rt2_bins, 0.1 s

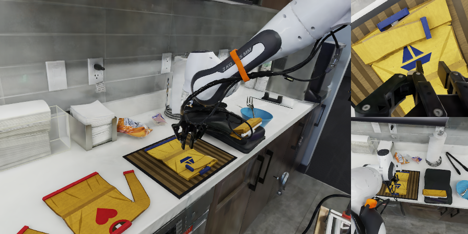R 570 -29 87, 0 -2 -100, 58 82 -1, 28. Camera 181 638 538, 52 -75 -41, -79 -60 11

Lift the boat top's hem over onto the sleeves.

0 143 122 127 128 128 98 178
